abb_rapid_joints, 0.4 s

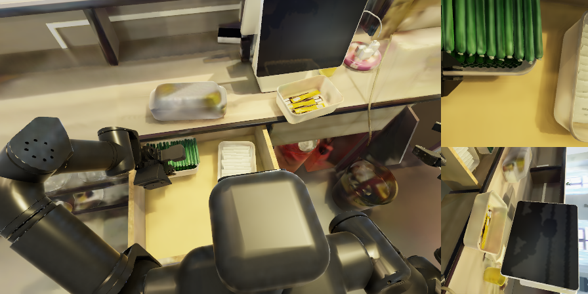R joints 26 -40 -84 -123 -29 60 86, 260 -529 201, 83 48 -29, 50 -86 2, 105. L joints 49 147 12 -117 70 6 -16, 404 193 -102, 11 -34 -94, -99 0 -11, 4. Camera 5 69 745, 49 -9 -87, -17 -98 0
T_ROB_R: MoveAbsJ [26.2,-39.7,-84.0,-123.3,-29.3,60.1,86.4], vmax, fine, tool0;
T_ROB_R: g_MoveTo 104.6;
T_ROB_L: MoveAbsJ [49.2,147.4,12.4,-117.1,70.1,6.2,-16.4], vmax, fine, tool0;
T_ROB_L: g_MoveTo 4.2;

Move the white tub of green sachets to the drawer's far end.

T_ROB_L: MoveAbsJ [52.5,147.9,12.9,-114.4,69.2,5.1,-15.7], vmax, fine, tool0;
T_ROB_L: g_MoveTo 0.0;
